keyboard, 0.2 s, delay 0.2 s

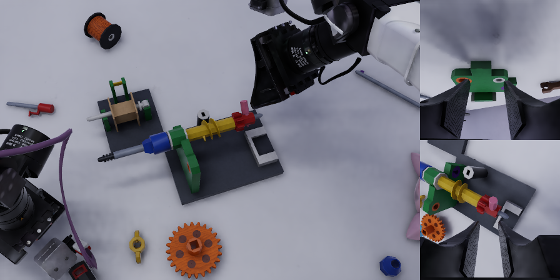R 111 565 383, -59 79 18, 67 36 65, 24. L -290 667 219, -17 98 8, -55 -3 -83, 44. Camera 706, 5 88 47, 100 -5 0

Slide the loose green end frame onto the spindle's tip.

L> a1 f5 w1 x1
